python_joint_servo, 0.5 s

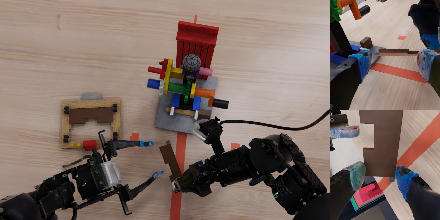R joints 20 26 -45 65 74 26 -62, 194 -13 64, -21 72 -67, 44 -54 -72, 34. L joints -17 -27 69 38 -9 -10 -69, 234 45 84, 44 -90 -3, -89 -42 -19, 50. Camera 45 9 909, 33 3 -94, 9 -100 0
right.servo_j([0.346, 0.449, -0.788, 1.133, 1.299, 0.450, -1.083])
right.gripper.move(0.034)
left.servo_j([-0.292, -0.479, 1.206, 0.658, -0.157, -0.175, -1.200])
left.gripper.move(0.050)

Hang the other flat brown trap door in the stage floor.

right.servo_j([0.346, 0.448, -0.787, 1.133, 1.299, 0.450, -1.082])
right.gripper.move(0.000)
left.servo_j([-0.304, -0.456, 1.208, 0.648, -0.157, -0.186, -1.181])
left.gripper.move(0.008)
